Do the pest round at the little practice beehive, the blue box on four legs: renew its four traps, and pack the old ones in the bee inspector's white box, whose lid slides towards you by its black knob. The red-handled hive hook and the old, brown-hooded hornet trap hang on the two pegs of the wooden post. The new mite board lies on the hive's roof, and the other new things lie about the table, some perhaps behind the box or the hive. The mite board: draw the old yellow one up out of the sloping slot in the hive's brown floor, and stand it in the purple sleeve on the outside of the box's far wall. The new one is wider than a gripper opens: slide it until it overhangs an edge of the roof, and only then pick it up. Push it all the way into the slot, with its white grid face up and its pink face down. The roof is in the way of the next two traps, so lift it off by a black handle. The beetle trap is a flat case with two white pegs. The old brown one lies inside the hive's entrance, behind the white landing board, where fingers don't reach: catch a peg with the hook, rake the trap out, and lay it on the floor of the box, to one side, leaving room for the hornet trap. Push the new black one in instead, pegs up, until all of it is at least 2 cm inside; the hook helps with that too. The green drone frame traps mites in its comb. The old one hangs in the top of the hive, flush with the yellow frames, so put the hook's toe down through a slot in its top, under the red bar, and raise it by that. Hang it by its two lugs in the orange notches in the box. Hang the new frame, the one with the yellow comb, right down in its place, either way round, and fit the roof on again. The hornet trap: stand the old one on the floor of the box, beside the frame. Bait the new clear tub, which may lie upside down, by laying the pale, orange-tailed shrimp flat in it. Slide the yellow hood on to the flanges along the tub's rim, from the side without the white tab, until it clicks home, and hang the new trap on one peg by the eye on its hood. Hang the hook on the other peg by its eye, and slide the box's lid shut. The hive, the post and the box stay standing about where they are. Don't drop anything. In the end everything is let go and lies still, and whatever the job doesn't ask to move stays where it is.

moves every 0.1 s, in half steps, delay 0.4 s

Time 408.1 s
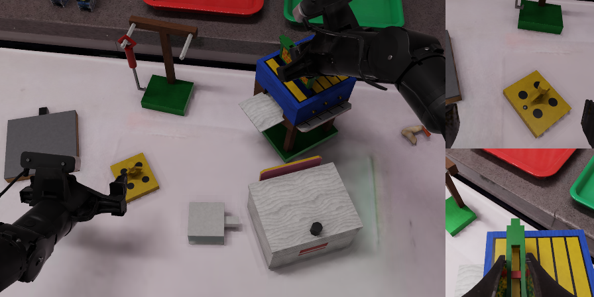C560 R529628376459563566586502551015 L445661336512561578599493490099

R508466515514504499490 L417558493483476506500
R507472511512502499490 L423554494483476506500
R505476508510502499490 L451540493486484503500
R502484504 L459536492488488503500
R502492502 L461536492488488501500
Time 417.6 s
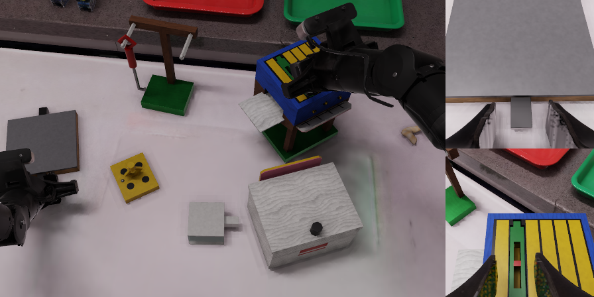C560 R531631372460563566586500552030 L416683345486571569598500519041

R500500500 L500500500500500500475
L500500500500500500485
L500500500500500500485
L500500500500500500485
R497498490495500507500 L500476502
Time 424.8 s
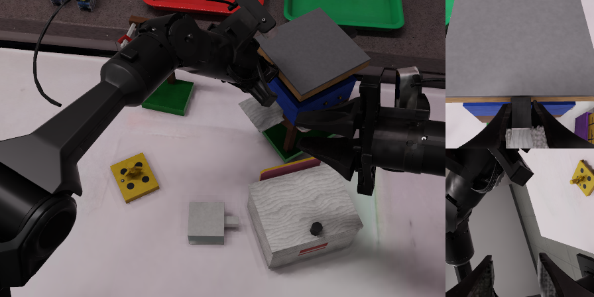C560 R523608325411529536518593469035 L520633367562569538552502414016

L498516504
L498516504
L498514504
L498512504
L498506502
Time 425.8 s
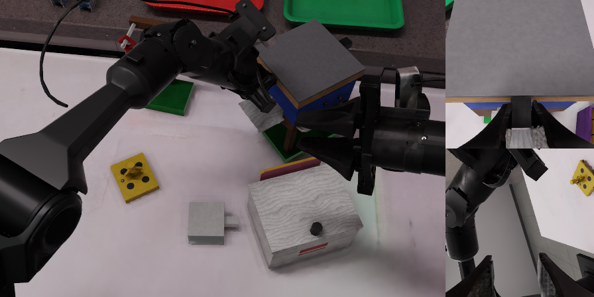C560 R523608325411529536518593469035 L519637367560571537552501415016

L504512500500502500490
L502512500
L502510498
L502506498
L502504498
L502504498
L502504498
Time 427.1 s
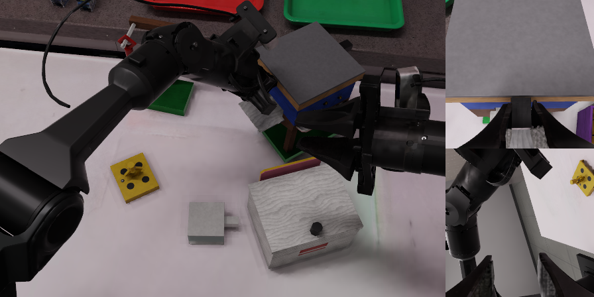C560 R523608325411529536518593469035 L520638367560571536551500414016

L500512502498500500490
L500510500
L498508500
hold
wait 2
L498506502498500502490
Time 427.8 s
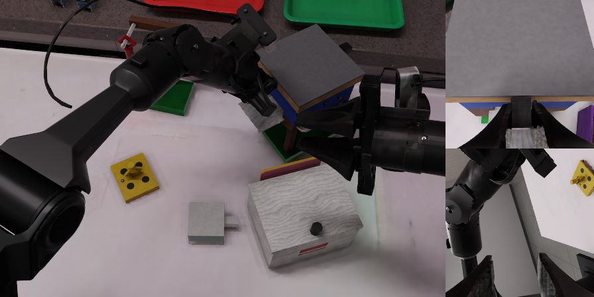C560 R523608325411529536518593469035 L520640367560571536551500414016

L498512502
L500516500496500502490
L500512500
L498508500
hold
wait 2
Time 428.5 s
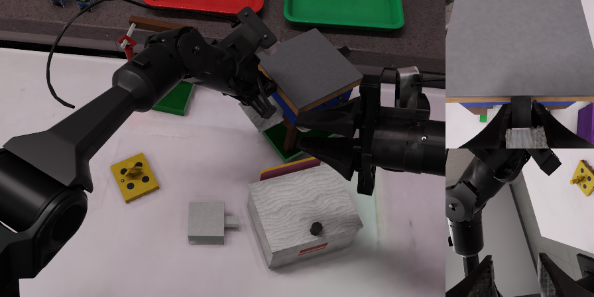C560 R523608325411529536518593469035 L520642367560572535551499414016

L500502500498500502519
L500502500498500502519
L500502500498500500515
hold
hold
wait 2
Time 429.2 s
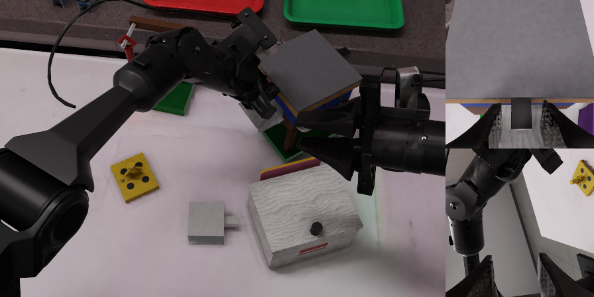C560 R523608325411529536518593469035 L520642367560572535551499414033

L485488488498500502500
L472476479498502504500
L459492456495508515500
L450510441494516523500
L458522444494516523500
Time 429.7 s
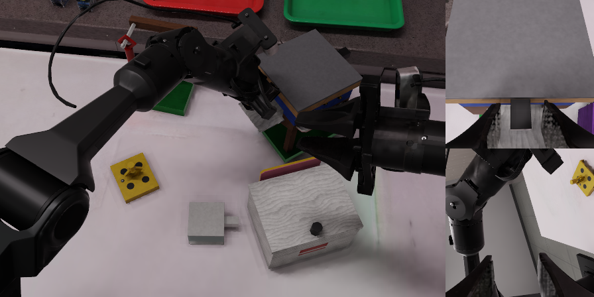C560 R523608325411529536518593469035 L520642367560573534551499414033

L462540442493520527500
L462548440493522531500
L466548443493520529500
L467552437491522529500
L467554433491526531500
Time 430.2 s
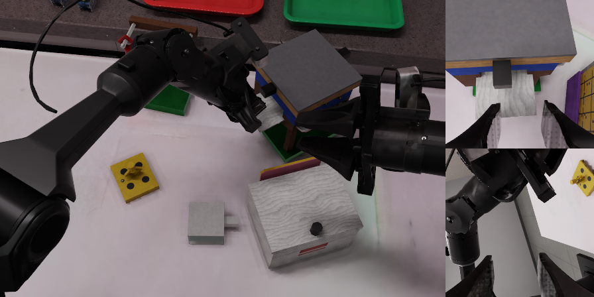C560 R523608325411529536518593469035 L513643358553580527545500411033

L467550437491524529500
L465552433491526533500
L461556430492526535500
L466548441493522529500
L463552437491524531500
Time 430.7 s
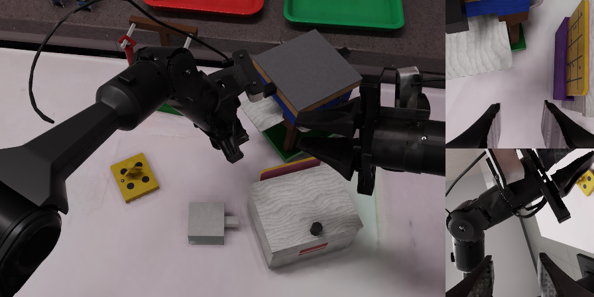C560 R523608325411529536518593469035 L506651348540590517532503405033

L461554436491524533500
L464548441491522531500
L464546443491522529500
L465542449491520527500
L465542451491518525500
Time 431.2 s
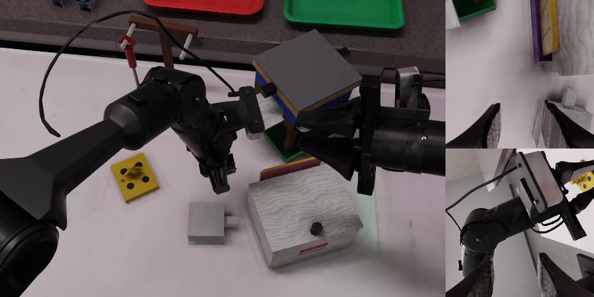C560 R523608325411529536518593469035 L501658337526596510518505402033

L465538455492516523500
L468534461492514521500
L470530465492512521500
L473528469492512519500
L471530469492510519500
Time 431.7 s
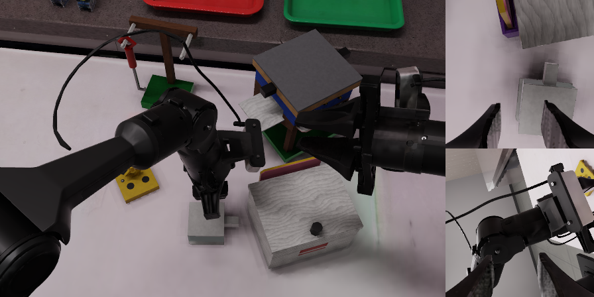C560 R523608325411529536518593469035 L498664330515599505508504400033

L469530469492510519500
L469530469492510519500
L471526473492508517500
L473522477493506515500
L476520480493506513500
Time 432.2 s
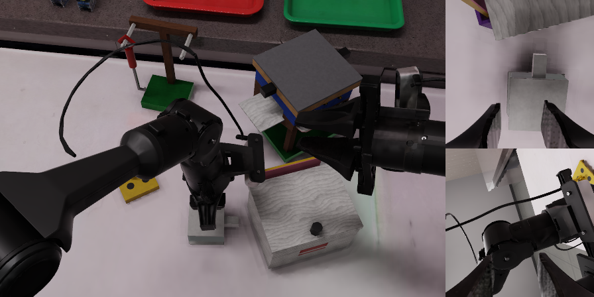C560 R523608325411529536518593469035 L497666327510599505502505400033

L476520480493506513500
L476518482493504513500
L476518482493504513500
L480514486495504511500
L487510489495502507500
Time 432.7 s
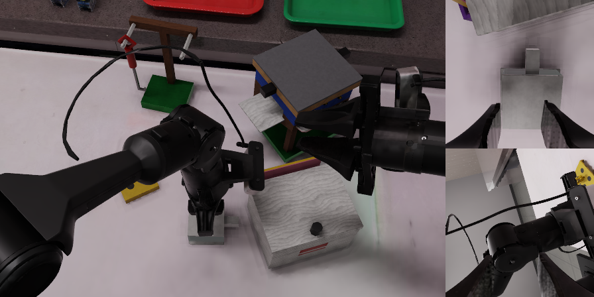C560 R523608325411529536518593469035 L496667326508600504500504400033

L491508493
L496506496
L498504498
hold
hold
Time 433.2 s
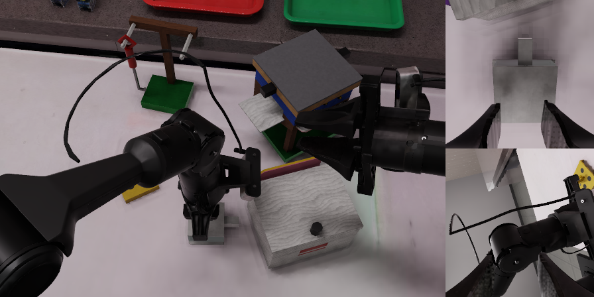C560 R523608325411529536518593469035 L494668324504600502498502400033

L500502500500500500540
L500502500500500500540
L500502500500500500540
L500502500500500500521
L500502500500500500508
hold
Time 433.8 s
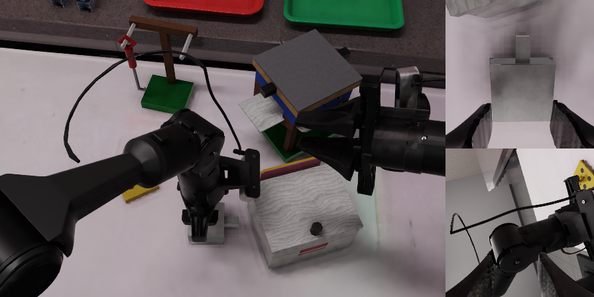C560 R523608325411529536518593469035 L493668324504600502498502400067

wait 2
L500518500
L500532498
L500532498
L504530500
L506526501
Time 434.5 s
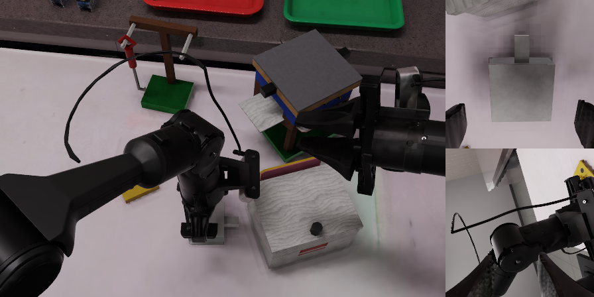C560 R523608325411529536518593469035 L493669323503600501498501400087

L508524501
L508522499
L506514499
L506514499
L506514499
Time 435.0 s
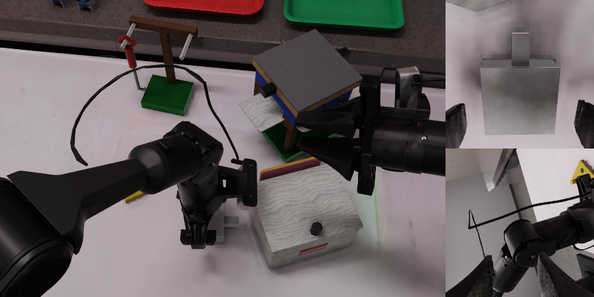C560 R523608325411529536518593469035 L492676323503600501499501400087

L506516501
L508514501
L506508499
L506504499
L506500497
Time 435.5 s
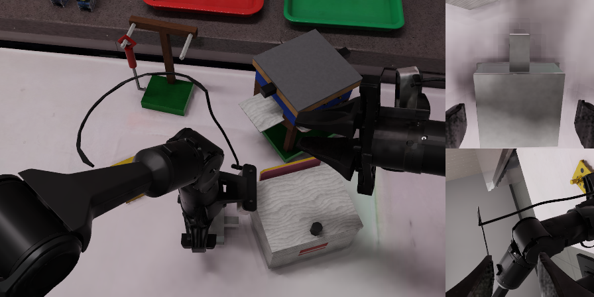C560 R523608325411529536518593469035 L492679323502600501498501400087

L506500499
L506500499
L506500499
L504498500
L504498500
L502500500
hold
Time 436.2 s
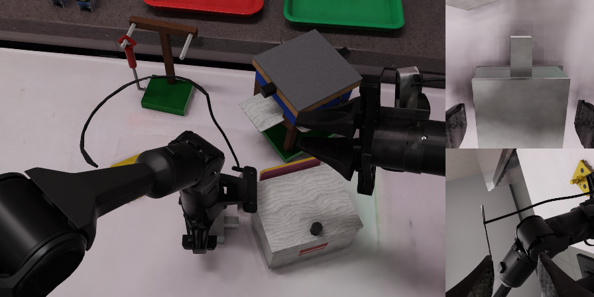C560 R523608325411529536518593469035 L493680323503600501498501400087

hold
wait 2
L500500500500500500460
L500500500500500500460
L500500500500500500460
L500500500500500500460
